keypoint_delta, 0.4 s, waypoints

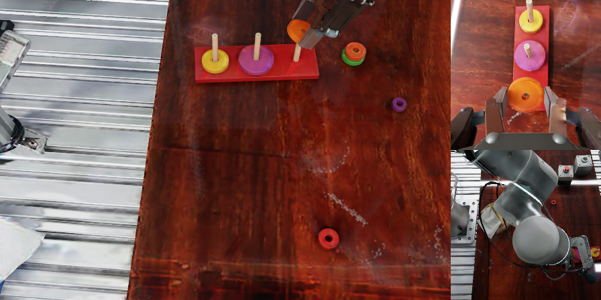R 112 478 432, -38 92 -12, -8 10 99, 45. Camera 557, 0 89 45, 100 -1 0

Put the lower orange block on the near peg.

R474493494544521556551510477
